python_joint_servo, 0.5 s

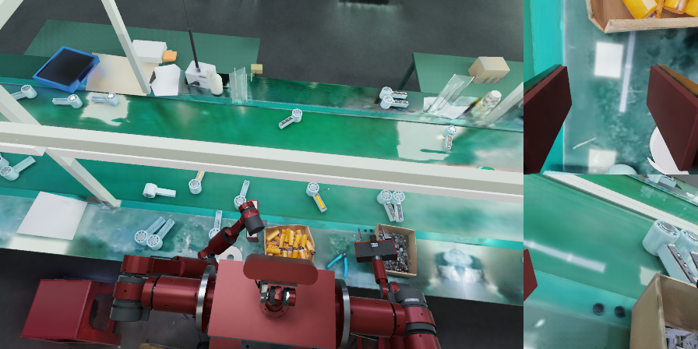R joints 71 -67 -82 -118 15 31 -10, 388 -435 105, 93 -2 -36, 11 -94 33, 92. L joints -101 -114 150 -114 3 132 25, 343 77 118, 8 -12 -99, -99 -10 -7, 43. Camera -80 43 1406, 47 3 -88, 10 -99 2
right.servo_j([1.238, -1.163, -1.439, -2.058, 0.256, 0.544, -0.168])
right.gripper.move(0.092)
left.servo_j([-1.763, -1.985, 2.615, -1.988, 0.060, 2.297, 0.429])
left.gripper.move(0.043)

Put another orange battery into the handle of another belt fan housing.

left.servo_j([-1.662, -2.146, 2.819, -1.787, 0.096, 2.304, 0.469])
left.gripper.move(0.044)
